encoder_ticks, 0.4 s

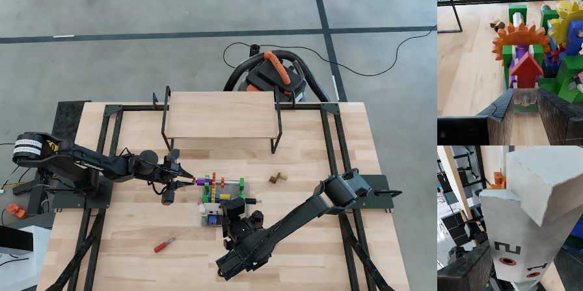R joints 31 131 106 -65 62 -165, -95 -4 145, 75 46 -47, -54 2 -84, 48. L joints 6 80 18 36 8 4, 15 106 104, -4 -89 -46, -100 5 0, 19. Camera -295 -10 1042, 43 2 -90, 0 -100 -2
2402,3534,3259,1307,2757,173,48,2121,2963,2249,2461,2140,2098,19

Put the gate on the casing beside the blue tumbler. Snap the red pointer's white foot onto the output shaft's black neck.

2405,3535,3237,1325,2765,180,35,2120,2966,2245,2467,2138,2098,8
